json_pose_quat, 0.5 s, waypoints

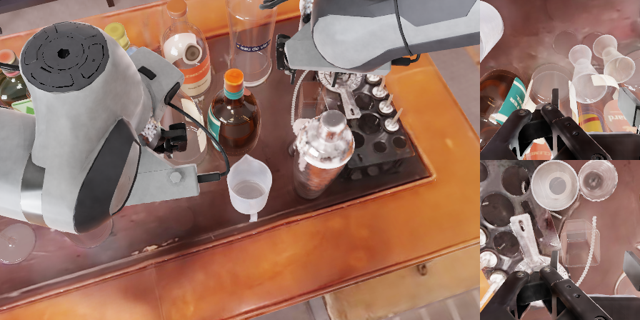R 545 -257 129, -2 -1 -100, 38 93 -1, 67. L 476 50 150, 21 -5 -98, 16 99 -1, 62. Camera 153 -3 761, 40 -12 -91, -29 -96 0
{"right": {"position": [0.545, -0.257, 0.129], "rotation": [0.007, -0.193, -0.981, 0.006], "gripper": 0.067}, "left": {"position": [0.476, 0.050, 0.150], "rotation": [0.106, 0.079, 0.991, -0.015], "gripper": 0.062}}

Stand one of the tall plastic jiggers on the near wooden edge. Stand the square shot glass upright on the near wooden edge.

{"right": {"position": [0.544, -0.259, 0.127], "rotation": [-0.001, -0.197, -0.980, 0.001], "gripper": 0.068}, "left": {"position": [0.485, 0.052, 0.146], "rotation": [0.113, 0.076, 0.991, -0.007]}}
